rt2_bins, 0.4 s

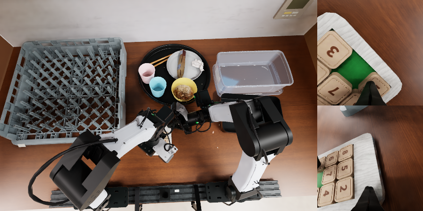R 272 -31 22, -10 87 -48, 88 -14 -44, 0. L 179 47 26, -19 -2 -98, -74 67 13, 0. Camera 68 25 794, 37 -1 -93, -5 -100 -1

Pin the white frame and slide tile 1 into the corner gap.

0 128 128 128 128 128 128 255 130 125 134 124 123 125 255
